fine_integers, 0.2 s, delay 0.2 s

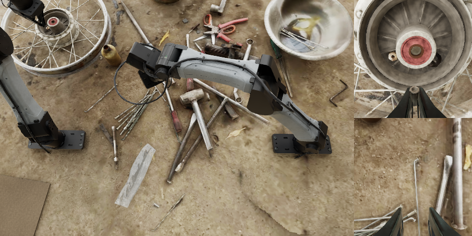R 229 97 72, 36 29 -89, 53 -84 -6, 29. L 418 516 123, 0 0 -100, -41 -91 0, 9. Camera -141 -11 767, 29 2 -96, 2 -100 -1
22931,9666,7194,-27757,-7824,-6504,2934,41750,51574,12251,-30707,6628,25,935

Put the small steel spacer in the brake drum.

22957,9541,6912,-27812,-7882,-6451,3010,41579,51456,11997,-30694,6622,95,444
